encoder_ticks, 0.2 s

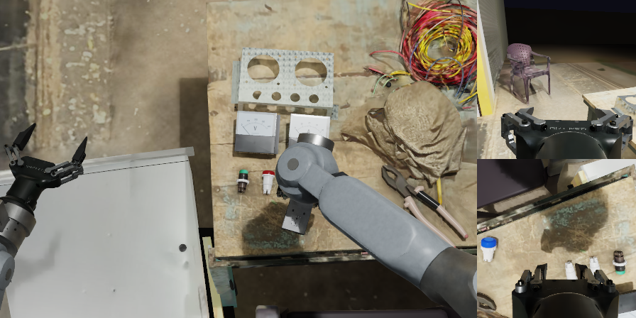R joints 13 43 -78 93 -33 23 -58, 492 -251 66, 15 -3 -99, 20 98 0, 47. L joints 85 -77 -34 -117 -12 26 6, 539 210 210, 95 -17 -26, -18 -98 1, 102. Camera 142 -161 1227, 34 3 -94, 10 -100 0
2197,2542,1157,3101,1674,2311,1392,47,3012,1167,1666,716,1910,2347,2113,102

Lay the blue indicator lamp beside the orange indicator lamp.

2208,2478,1161,3059,1743,2392,1385,50,3012,1167,1666,716,1910,2347,2113,102
